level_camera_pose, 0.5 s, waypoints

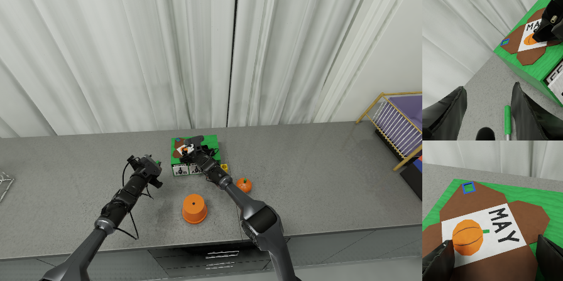R -88 739 600, -41 47 78, 90 11 42, 69. L -223 668 486, 20 32 93, 66 66 -37, 37. Camera 854, 0 75 66, 100 0 0
R478685400459547578590511542069 L444667372520532593566566463037

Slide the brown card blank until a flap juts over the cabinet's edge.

R470691399460552575591512540068 L444675377538512592537589473036
